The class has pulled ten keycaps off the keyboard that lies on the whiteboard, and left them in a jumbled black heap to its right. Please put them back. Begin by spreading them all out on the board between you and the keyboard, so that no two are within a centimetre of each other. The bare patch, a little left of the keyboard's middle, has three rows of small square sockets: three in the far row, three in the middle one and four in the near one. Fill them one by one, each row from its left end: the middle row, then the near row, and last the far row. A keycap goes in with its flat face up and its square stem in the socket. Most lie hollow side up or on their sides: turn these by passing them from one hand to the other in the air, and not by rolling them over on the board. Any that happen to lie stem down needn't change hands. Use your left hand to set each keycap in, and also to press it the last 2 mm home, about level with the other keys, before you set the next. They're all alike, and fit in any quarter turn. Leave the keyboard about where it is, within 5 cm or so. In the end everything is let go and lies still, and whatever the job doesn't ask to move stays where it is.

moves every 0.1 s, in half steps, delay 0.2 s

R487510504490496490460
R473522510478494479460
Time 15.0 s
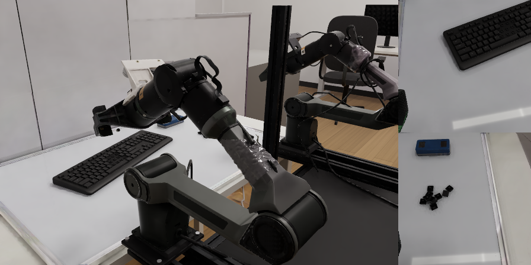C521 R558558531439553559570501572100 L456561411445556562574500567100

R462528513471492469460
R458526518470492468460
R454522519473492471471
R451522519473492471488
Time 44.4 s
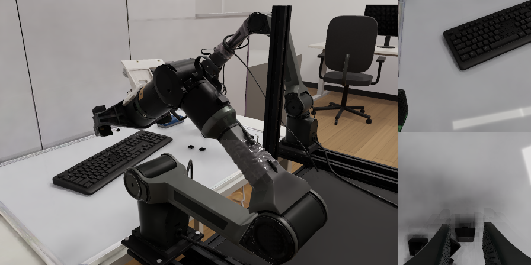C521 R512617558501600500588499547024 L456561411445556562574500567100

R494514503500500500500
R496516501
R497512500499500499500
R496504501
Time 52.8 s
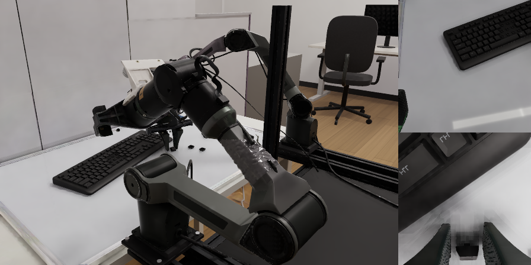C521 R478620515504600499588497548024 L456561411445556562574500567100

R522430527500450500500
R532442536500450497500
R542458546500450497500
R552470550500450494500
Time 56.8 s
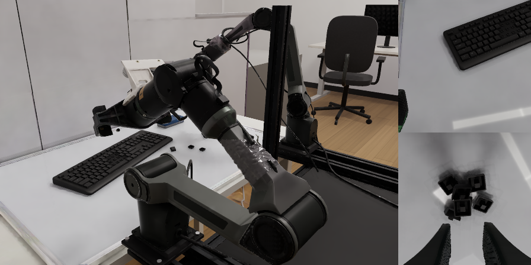C521 R507607546511599506476497597024 L456561411445556562574500567100

R501524499497496494500
R501522499497498494500
R501522499497498494500
R501522501
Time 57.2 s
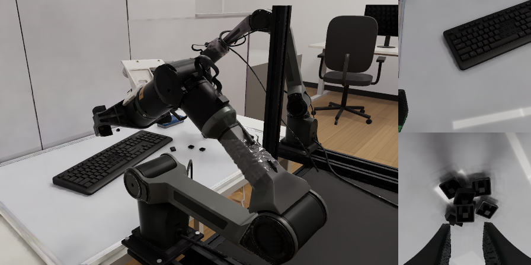C521 R507611546513599505474499597024 L456561411445556562574500567100

R501524501499500496500
R501524501
R503524500498500493500
R503524500498502493500
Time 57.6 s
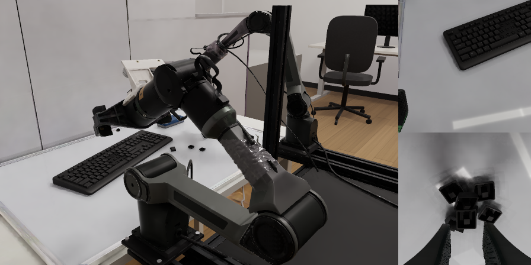C521 R508613546515599504473500596024 L456561411445556562574500567100

R503520500497502494500
R500514500
R499508501
R497506500
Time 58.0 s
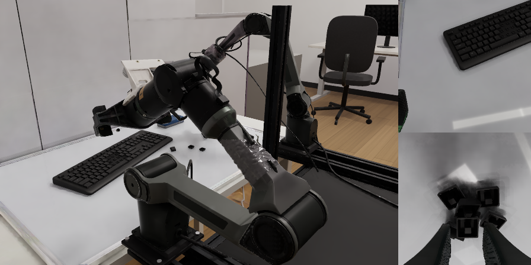C521 R508616546518598504473501596024 L456561411445556562574500567100

R497506500
R497506500
R497506500
R499504499
hold
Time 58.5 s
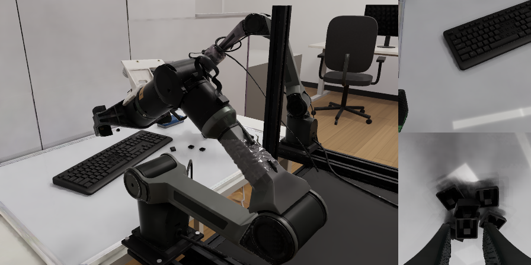C521 R509617546518598503473502596024 L456561411445556562574500567100

hold
hold
R499500499500500500486
R499500499500500500486
R499500499500500500492
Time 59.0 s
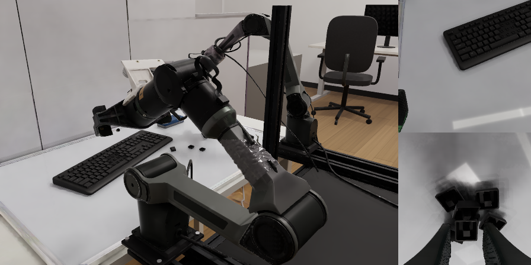C521 R509617546518598503473502596021 L456561411445556562574500567100

R500500500500500500495
R500500500500500500495
R500500500500500500495
R496472499500500500505
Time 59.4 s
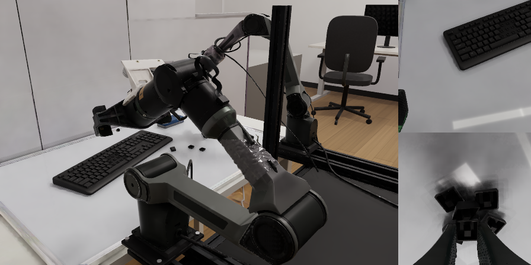C521 R508617546518598503473502596015 L456561411445556562574500567100

R494446497
R497422497
R501412496
R504438496
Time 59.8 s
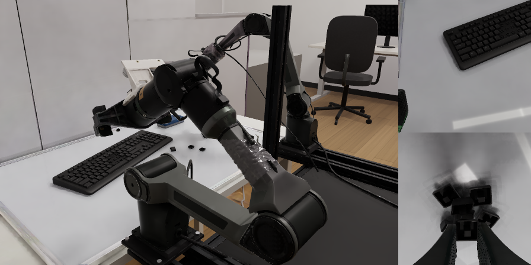C521 R507613547518598504474501597015 L456561411445556562574500567100

R506466494
R506486494
R506492494
R504492493
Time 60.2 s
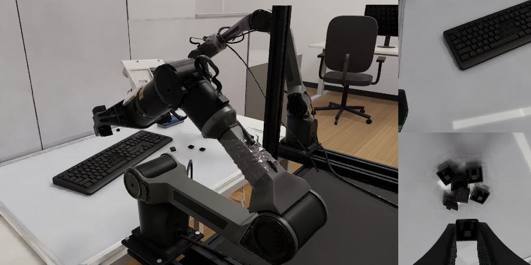C521 R507605547518598504475501597015 L456561411445556562574500567100

R503492494
R501496496
hold
hold
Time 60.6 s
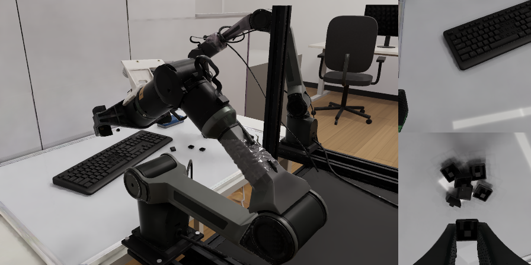C521 R507604546518598504474501597015 L456561411445556562574500567100

hold
R481504482501516504500
R461508465502530510500
R446512453503544514500
R437518450503548517500
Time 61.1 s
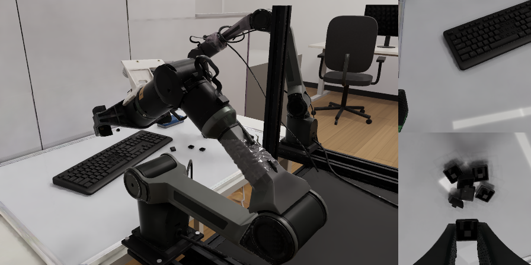C521 R507604545518598503477501597015 L456561411445556562574500567100

R436522451505550518500
R436522451503550520500
R434522453502550518500
R433522452502550518500
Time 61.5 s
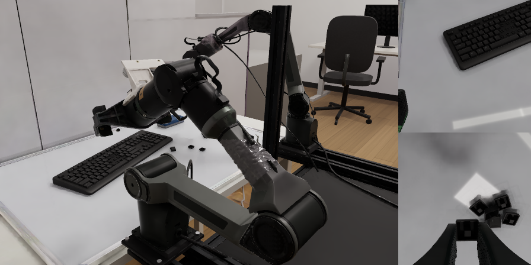C521 R499605537510599502501498600015 L456561411445556562574500567100

R434526453503550517500
R438528454503548517500
R456524471502536513500
R466530481502530513500
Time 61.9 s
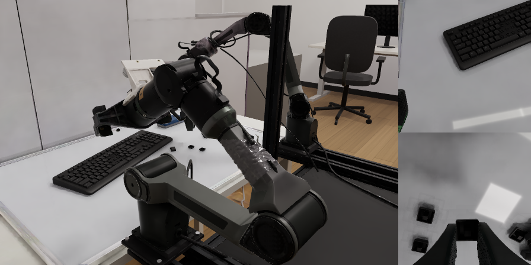C521 R490608528502600502527497596015 L456561411445556562574500567100

R472534486503528511500
R473536488503528511500
R483538489502522507500
R493536496503514503500
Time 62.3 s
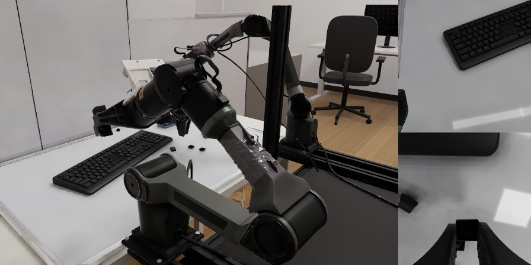C521 R484611524496600503544499590015 L456561411445556562574500567100

R499534501501510501500
R500532503503506500500
R501532504
R501532504503504500500
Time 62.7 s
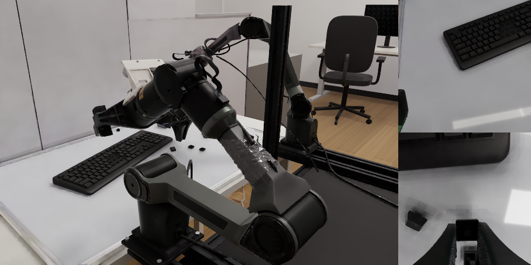C521 R483615522493600504552500586015 L456561411445556562574500567100

R501530504
R503522503
R503516503
R503514503
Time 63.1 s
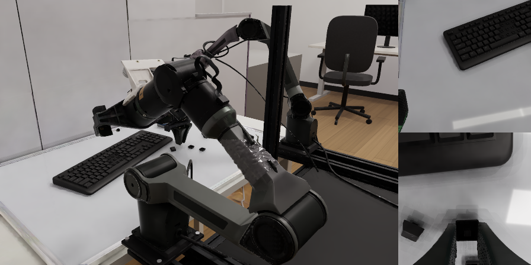C521 R483618522493600505553500585015 L456561411445556562574500567100

R504514504
R504514504
R503510503
R501506501
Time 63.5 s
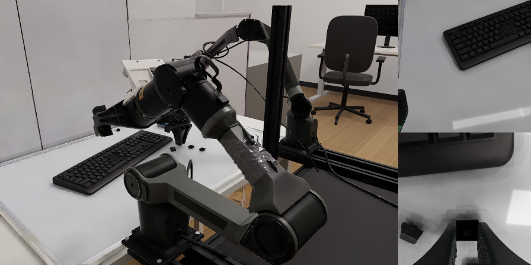C521 R483619523493600505554500584015 L456561411445556562574500567100

hold
hold
hold
R500502500500500500514
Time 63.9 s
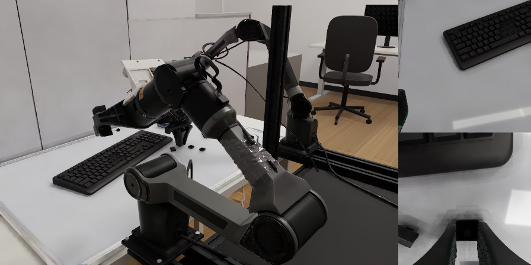C521 R483619523493600505554499584015 L456561411445556562574500567100

R500502500500500500509
hold
hold
hold
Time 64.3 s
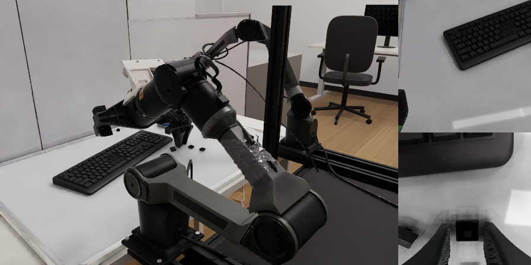C521 R483620523493600505553499584025 L456561411445556562574500567100

hold
R501472501499514501500
R501444501497526503500
R510430510496538504500
R514424520494546506500
R523438531493550507500
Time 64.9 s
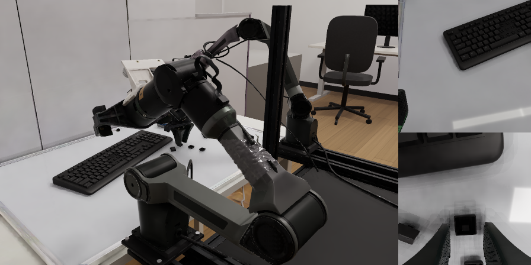C521 R484617523493600506560499580025 L456561411445556562574500567100

R533452541492552506500
R545468546492552503500
R552480547492552503500
R553488549492550503500
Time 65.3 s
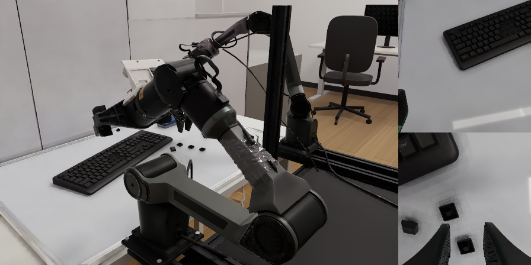C521 R488608528491599506578504563025 L456561411445556562574500567100

R552490547490550504500
R547490549492550506500
R543488550493552507500
R542490549493552507500
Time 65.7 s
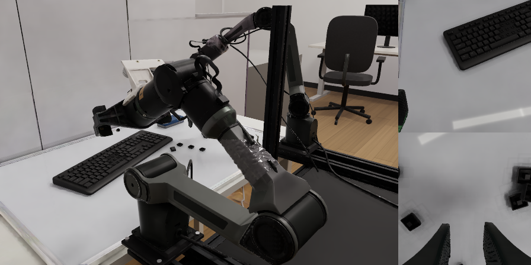C521 R498606535492600505592505539025 L456561411445556562574500567100

R542490549493550507500
R540492547494548509500
R535494542494542509500
R529496534496536507500
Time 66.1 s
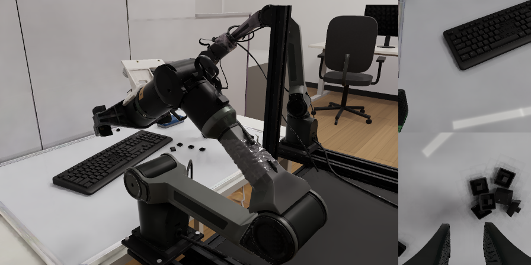C521 R506606542491600504599508512025 L456561411445556562574500567100

R519502527496528504500
R512506520496520504500
R507510515497516506500
R507512513497514503500
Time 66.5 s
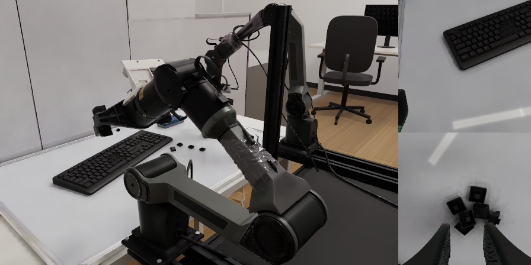C521 R511606547490599504599510494025 L456561411445556562574500567100

R507514510497512503500
R507514510497512503500
R507514510497512503500
R506512508497510500500
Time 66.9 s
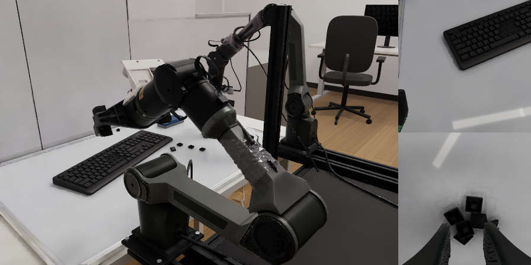C521 R512608548489599505599512489025 L456561411445556562574500567100

R504506504497508500500
R503504503
hold
hold
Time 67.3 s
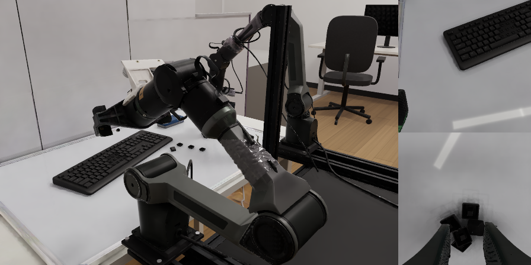C521 R513610549489599505598512485025 L456561411445556562574500567100

hold
hold
hold
hold
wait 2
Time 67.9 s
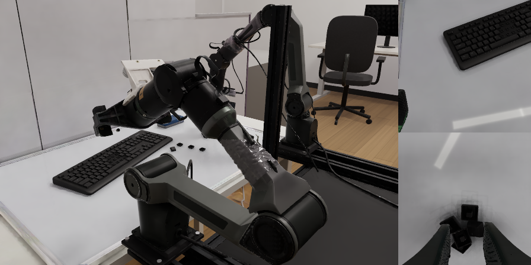C521 R513610549489599504598512483025 L456561411445556562574500567100

hold
R499516504497502492500
R497530509496502485500
R495534511495504479500
R496524510497502483500
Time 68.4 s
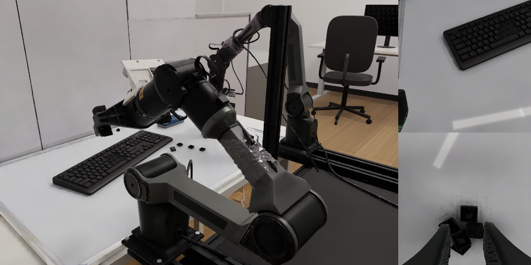C521 R513612550490599503598510482025 L456561411445556562574500567100

R499520507498500487500
R500516503500496492500
R499514501500496494500
R497512500
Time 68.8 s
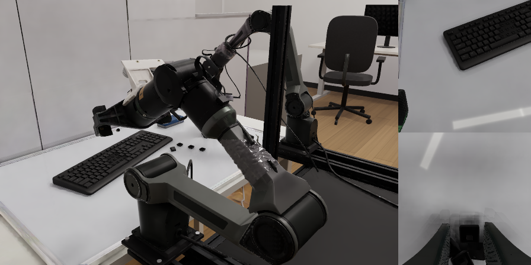C521 R513617551498600500598502478025 L456561411445556562574500567100

R496512501500496497500
R494512503
R493508502
R492502503
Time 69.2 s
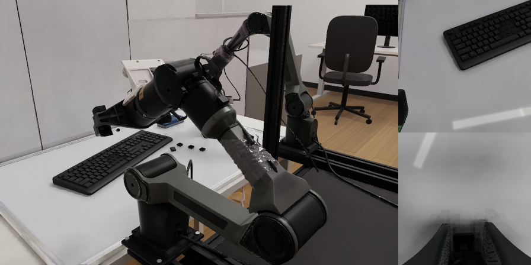C521 R514620550501600499598498479025 L456561411445556562574500567100

R492498503
R493498504
R492498503
R493498504
R494498503
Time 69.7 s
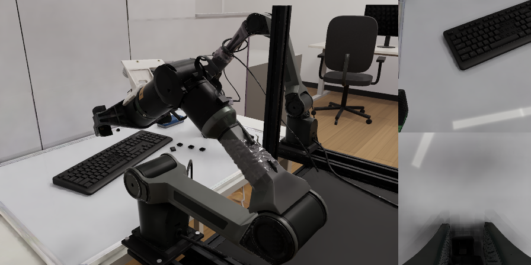C521 R514621550502600499598498479025 L456561411445556562574500567100

hold
hold
hold
hold
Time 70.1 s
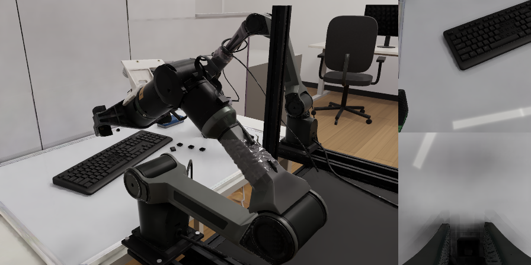C521 R513621551501600500598499480025 L456561411445556562574500567100

R500500500499500499485
R500500500499500499485
R500500500500500500492
R503500497499500499495
R504500499499500499495
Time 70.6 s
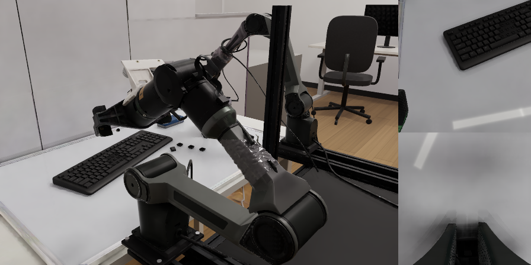C521 R513621551501600500598499480015 L456561411445556562574500567100

R504500499499500499495
R503474497499500499505
R503446497
R501422499
R499410501
R497438500
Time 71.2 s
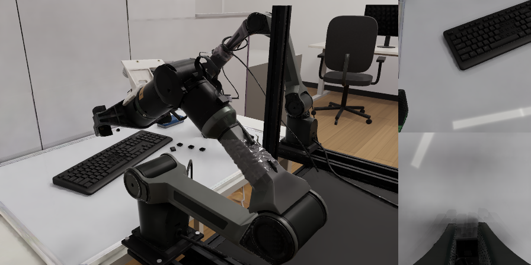C521 R513617551502600499598497480015 L456561411445556562574500567100

R499466499
R500488497
R499492499
R499492499
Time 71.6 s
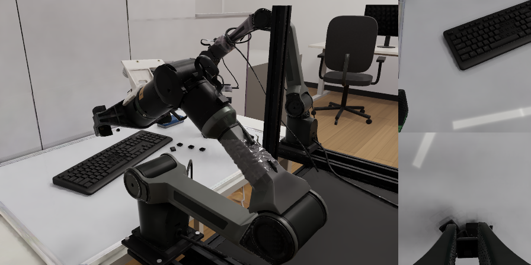C521 R513608551502600499598498480015 L456561411445556562574500567100

R499492499
R497494500
R497496500
hold
hold
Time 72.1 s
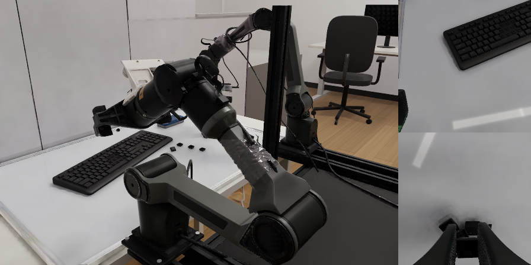C521 R513607551502600499598498480015 L456561411445556562574500567100

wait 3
R487502473503502500500
R474504447
R468506433
R469510428504504499500
R469512428506504497500
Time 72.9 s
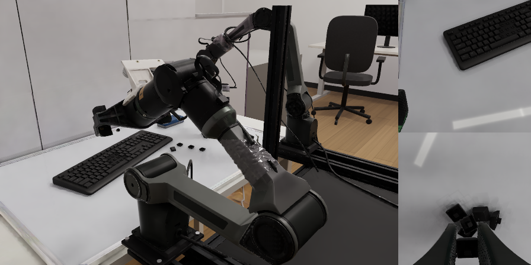C521 R509607546501600500598499481015 L456561411445556562574500567100

R471512433506504497500
R471512433506504497500
R466514431504504499500
R465514435504504499500
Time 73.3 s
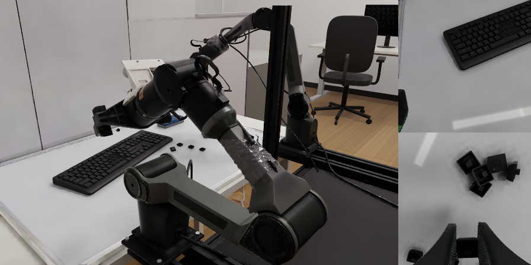C521 R504607533502600501598498480015 L456561411445556562574500567100

R464514434506504500500
R464516431507504498500
R468516435506504497500
R472528445506504497500
